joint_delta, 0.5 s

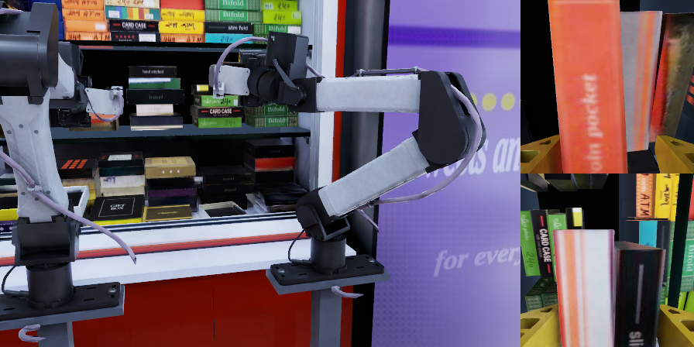R joints 33 34 32 10 23 -94, 263 -136 369, 98 17 14, -14 -1 99, 56. L joints -2 71 47 16 0 90, 419 216 308, 99 -3 -13, -13 2 -99, 57. Camera -688 83 354, 95 -26 -20, -26 -97 0

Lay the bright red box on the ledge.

R501501503500505500486 L495501515527489499464
